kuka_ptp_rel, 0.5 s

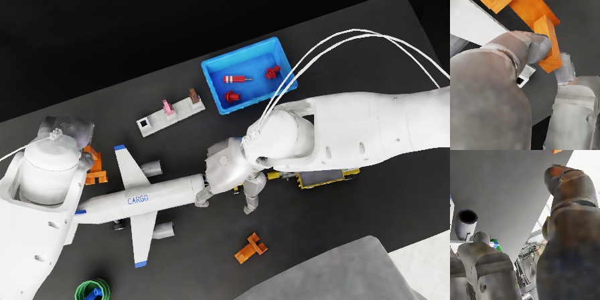R joints 104 -26 -37 96 -91 3 18, 323 28 143, -35 7 -93, -49 -87 11, 72, tips -53 -58 199, -49 -142 198, -19 -80 96, 0 -82 92, 20 -87 81. L joints 77 -52 6 82 -117 35 -4, 521 264 132, -10 15 -98, 99 -7 -12, 9, tips -38 92 190, -38 109 193, -17 78 100, 1 80 93, 21 83 84. Camera 256 60 998, 19 -7 -98, -35 -94 0

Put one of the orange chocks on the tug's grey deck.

R: PTP_REL {A1 -5.07, A2 6.84, A3 -2.37, A4 2.20, A5 -25.70, A6 -10.36, A7 8.75}
R: GRIP(74.8)
L: GRIP(0.0)
